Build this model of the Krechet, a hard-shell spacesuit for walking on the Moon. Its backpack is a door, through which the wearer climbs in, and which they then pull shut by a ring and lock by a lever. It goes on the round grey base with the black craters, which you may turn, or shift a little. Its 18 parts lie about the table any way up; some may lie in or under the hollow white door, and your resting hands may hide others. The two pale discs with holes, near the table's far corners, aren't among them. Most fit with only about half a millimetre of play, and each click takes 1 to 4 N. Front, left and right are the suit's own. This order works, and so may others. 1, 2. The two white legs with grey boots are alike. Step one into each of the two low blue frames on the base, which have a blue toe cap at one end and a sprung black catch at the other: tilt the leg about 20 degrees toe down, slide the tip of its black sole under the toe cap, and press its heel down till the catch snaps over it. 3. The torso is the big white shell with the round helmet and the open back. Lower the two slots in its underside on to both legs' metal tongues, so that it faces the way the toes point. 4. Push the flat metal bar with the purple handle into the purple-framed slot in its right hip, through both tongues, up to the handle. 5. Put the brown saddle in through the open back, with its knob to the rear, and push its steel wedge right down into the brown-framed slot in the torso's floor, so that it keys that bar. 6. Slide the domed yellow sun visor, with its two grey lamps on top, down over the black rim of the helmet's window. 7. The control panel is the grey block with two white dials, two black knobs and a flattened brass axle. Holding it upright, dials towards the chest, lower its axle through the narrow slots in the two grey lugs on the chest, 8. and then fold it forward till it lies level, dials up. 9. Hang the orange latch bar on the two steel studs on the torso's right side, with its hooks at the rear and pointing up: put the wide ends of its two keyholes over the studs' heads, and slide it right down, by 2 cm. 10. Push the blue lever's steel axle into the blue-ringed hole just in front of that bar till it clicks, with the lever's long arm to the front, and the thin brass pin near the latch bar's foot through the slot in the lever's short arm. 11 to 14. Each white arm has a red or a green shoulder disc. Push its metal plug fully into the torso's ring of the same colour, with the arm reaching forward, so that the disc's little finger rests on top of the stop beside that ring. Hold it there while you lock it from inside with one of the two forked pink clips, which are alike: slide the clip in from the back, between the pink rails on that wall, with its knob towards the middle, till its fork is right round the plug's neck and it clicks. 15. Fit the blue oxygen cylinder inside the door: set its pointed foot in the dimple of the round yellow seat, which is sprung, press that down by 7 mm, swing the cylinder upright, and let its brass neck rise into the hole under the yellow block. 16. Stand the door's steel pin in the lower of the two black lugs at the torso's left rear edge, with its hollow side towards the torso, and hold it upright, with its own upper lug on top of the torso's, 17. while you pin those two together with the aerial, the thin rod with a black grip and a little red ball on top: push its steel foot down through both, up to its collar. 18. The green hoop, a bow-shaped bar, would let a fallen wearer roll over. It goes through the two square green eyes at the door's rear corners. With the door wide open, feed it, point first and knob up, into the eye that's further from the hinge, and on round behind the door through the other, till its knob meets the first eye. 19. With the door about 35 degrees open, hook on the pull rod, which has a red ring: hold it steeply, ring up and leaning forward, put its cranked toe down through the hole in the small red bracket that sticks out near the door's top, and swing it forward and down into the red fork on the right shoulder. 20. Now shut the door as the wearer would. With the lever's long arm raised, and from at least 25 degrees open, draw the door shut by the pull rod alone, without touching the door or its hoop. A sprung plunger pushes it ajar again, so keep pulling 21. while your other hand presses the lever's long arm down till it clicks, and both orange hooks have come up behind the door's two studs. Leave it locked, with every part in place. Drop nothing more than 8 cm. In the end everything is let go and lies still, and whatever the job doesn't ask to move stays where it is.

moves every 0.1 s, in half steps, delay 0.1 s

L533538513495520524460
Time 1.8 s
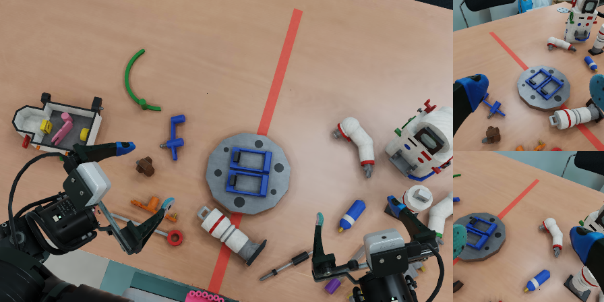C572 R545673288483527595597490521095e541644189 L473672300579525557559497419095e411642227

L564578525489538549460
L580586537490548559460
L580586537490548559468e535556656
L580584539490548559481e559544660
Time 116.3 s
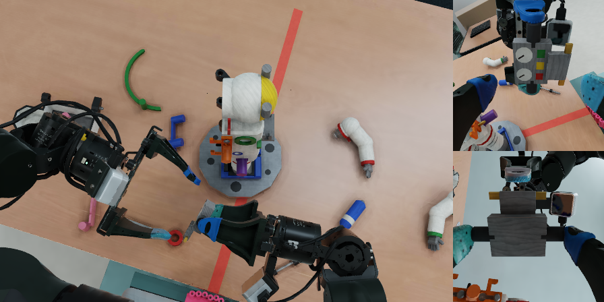C572 R490669283403492523499407463081e543660219 L486669285587518455451533419078e406632277

L528502481
L519500486
L510500493499500498460
L507500496499500498460
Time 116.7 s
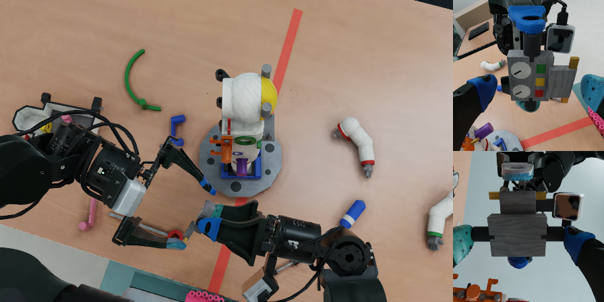C572 R490669283403492523499407463081e543660219 L491670282587518454451533419066e408634277

L503500497499500498460
L503498497499500498460
L503498497499502498460
L503498497499502498460
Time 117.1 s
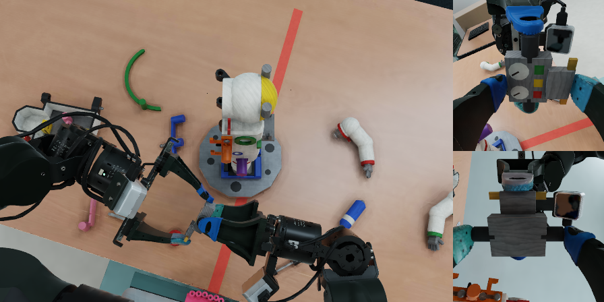C572 R490669283403492523499407463081e543660219 L491670281587518454451533419058e408635277

L504500499
hold
hold
hold
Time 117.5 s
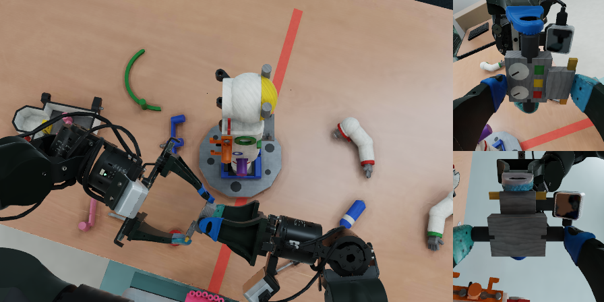C572 R491669283403492523499407464081e543660219 L491670281587518454451533419058e408635278

hold
R500500500500500500514
R502502499500500500514
R533504492498500501512
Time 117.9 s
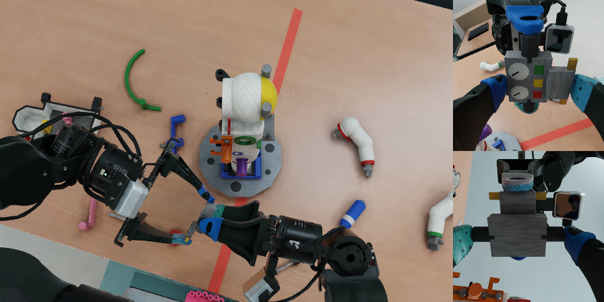C572 R491669283403492523499407464087e544659219 L492670281587517454451533419058e408635278

R564506485
R582518482482522509460
R583520484463544521460
R576530474449554532460
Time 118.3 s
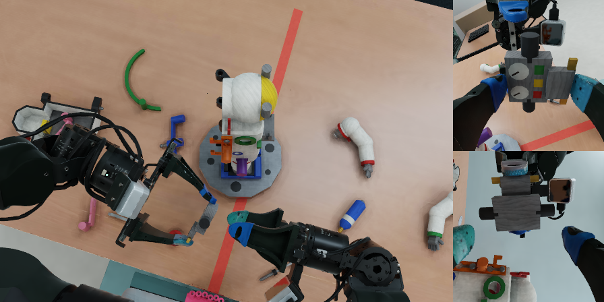C572 R502669280406487531503405470071e547656214 L492670281587517454451533419058e408635278

R574528474446560535472
R574528474444560535484 L517512508533496505490
R573524472446558537494 L536524517565494508490
R574524474446560537500e456458427 L576528509581494507490
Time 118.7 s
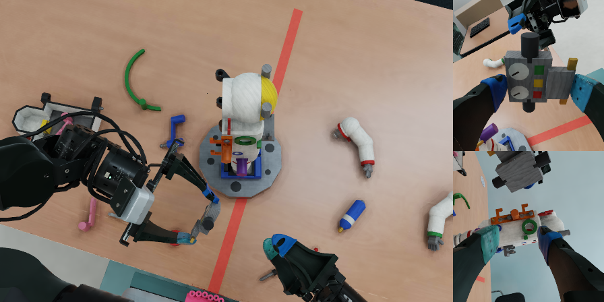C572 R516675276431485571524403502034e544649198 L494672282587526458451543425058e409636278

R571526473446560535500e451456431 L604532501588494508490
R556516479460548528500 L629528493588496503490
R543510483472532519500 L634530496587496504490
R522504491486518508500 L600520506557498502490
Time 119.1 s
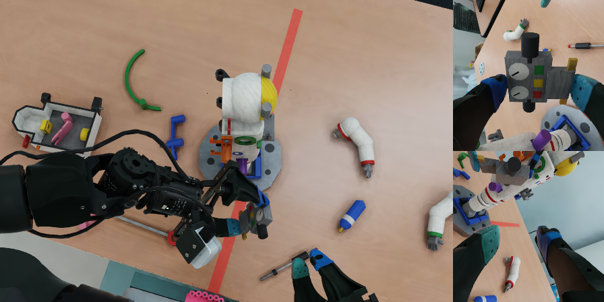C572 R528679271462500593549415520033e538642186 L514680286585551490449578463058e417644280

R512500497496508501500 L565508514529500500490
R504500501 L524512524516496504490
R506500500 L512504511e511510495
R506500500 Le504508491
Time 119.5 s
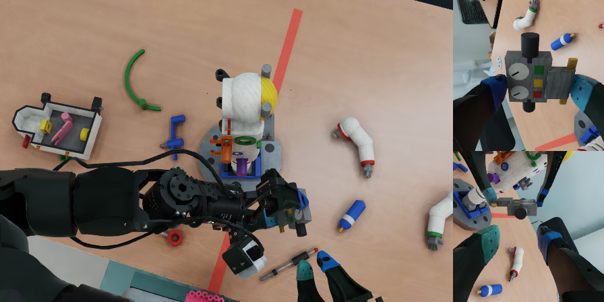C572 R529679271466502594552417521033e537640185 L525683288585553502448583479058e428650282

R506500500
hold
hold
hold
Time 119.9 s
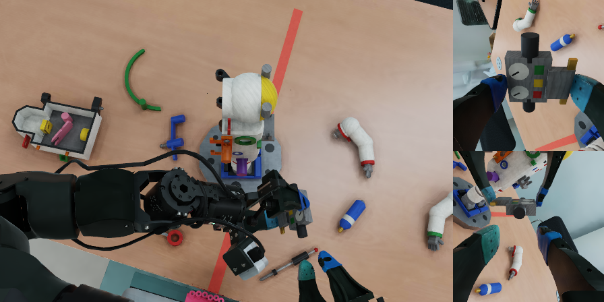C572 R530679271467503594552417521033e537640185 L525683288585553502448583480058e428651281

hold
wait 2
R491502519
R485504540499500502500
R479500548
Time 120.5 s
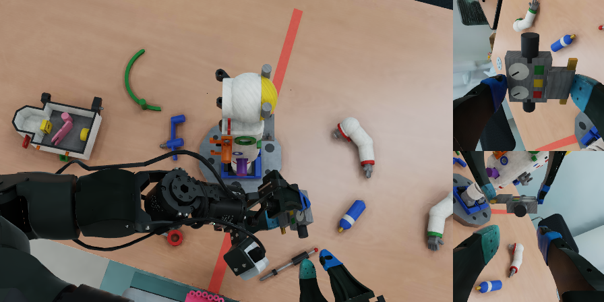C572 R530680273469504595552417521033e537641185 L525683288585553502448583479058e429651281

R479498544
R484498530
R487498520
R490498509502496501466
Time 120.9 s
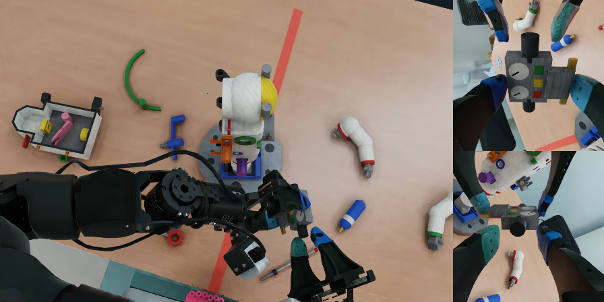C572 R528680280469504595553418521033e536645189 L525683288585553502448583479058e429651281

R493500504502498501466
R494500502500498500480
R494498502500498500487
R494500502500498500487
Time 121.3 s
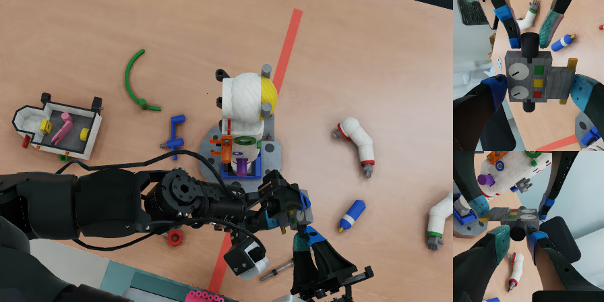C572 R527680280468503595553418521013e536646189 L525683288585553502448583480058e429651281

R496500501500498500487
R496500501
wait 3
L500500500500500500514
L500500500500500500514
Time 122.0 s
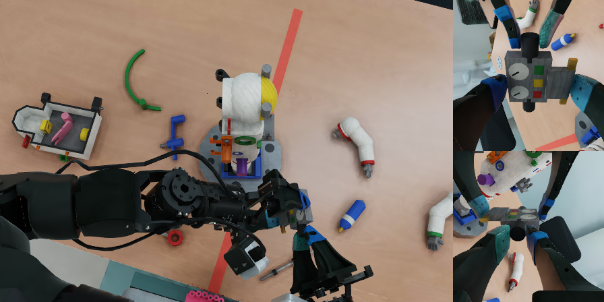C572 R527680281468504595553418521013e536646189 L525683288585553503448583480058e428651281

L473484500500500500512
L448468499
L417464510490490495500
L403466518480480487500
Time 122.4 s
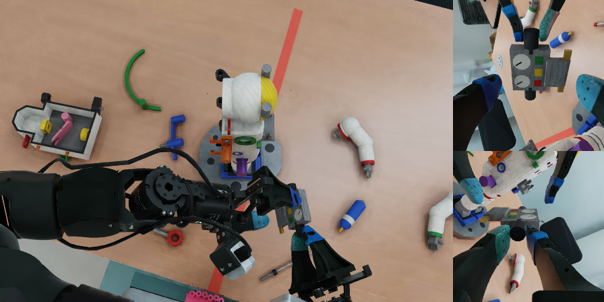C572 R526680281467504594553418521013e536646189 L519679288585552502450583478069e422647280

R518460526506506477490 L382492524473484493500
R534420553510510457490 L371512523470492503500
R526434595519514438490 L372516546458496506500
R507476625522514427490 L377510563449498503500
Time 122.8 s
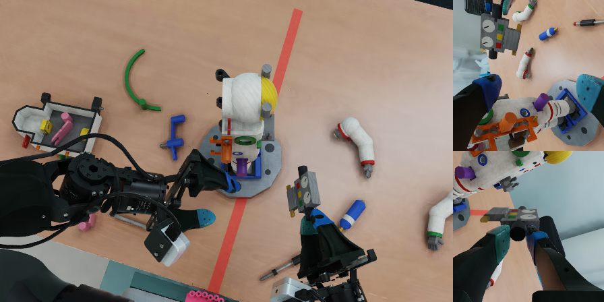C572 R530672288472506596535408516013e537647191 L497677290588548496455578455069e406634274

R462488626521510450490 L403486601454488491500
R428484611519506472490 L425468622460478485500
R425482572511500488490 L453460631471474479500e523524520
R448484544507500496490e505516544 L471464629479472477500e533536528
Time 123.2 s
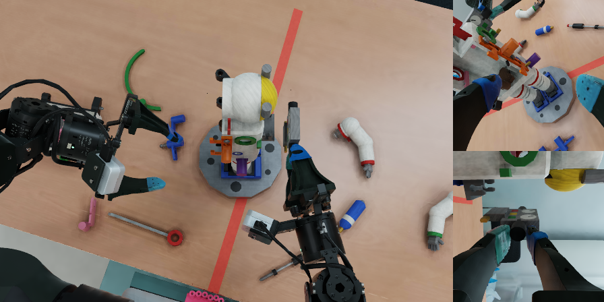C572 R522669310479502598502400502013e534658206 L479673308592537487465561429069e404629275

R478492519e525502522 L495488589489480484500
R489500505 L508510548496488495500
L511510516
L504504505
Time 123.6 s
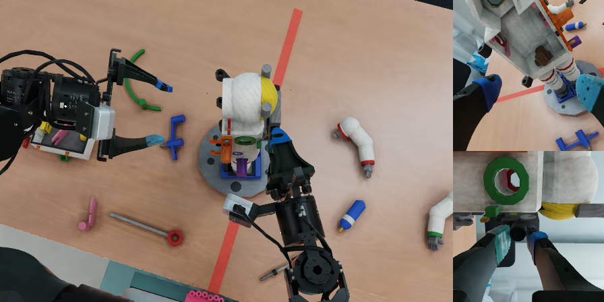C572 R517668314479500598500400500013e535660211 L479671322596527495480558421069e409635279

hold
hold
hold
hold
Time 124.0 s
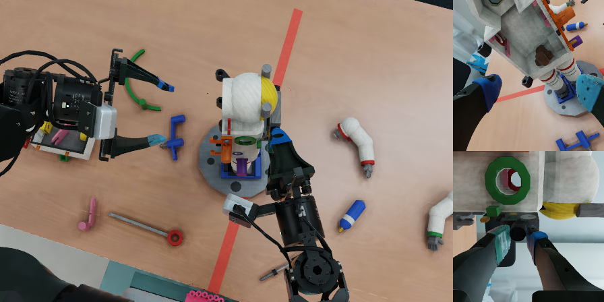C572 R517668314480500598501400500013e535660211 L479671323596527496480558421069e410635279

hold
R498504501
R499508502499498502490
R497510503
R497508503e524496510
R496504501e523496508
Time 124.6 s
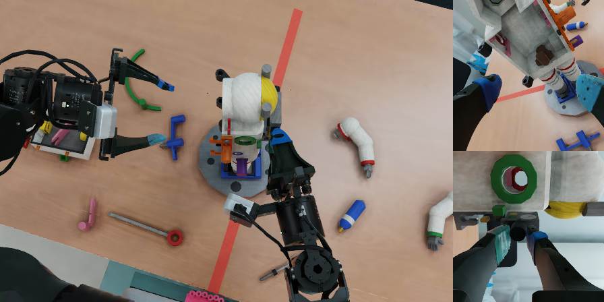C572 R517669315480500598502400501013e536660212 L479671323596527496480558421069e410635279

hold
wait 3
R499502498
R499504498
R501506498
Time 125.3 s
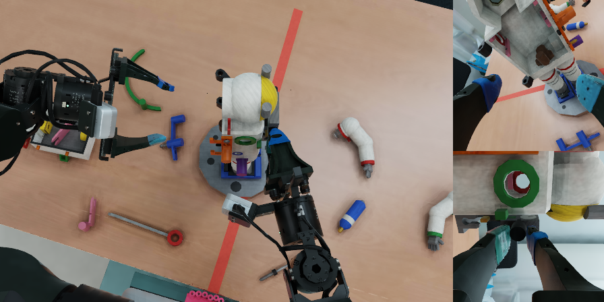C572 R517669315479500598502400500013e539660212 L479671323596527496480558421069e410635279

R501508498e518496503
R499506498e523494506
R496504501
R496504501
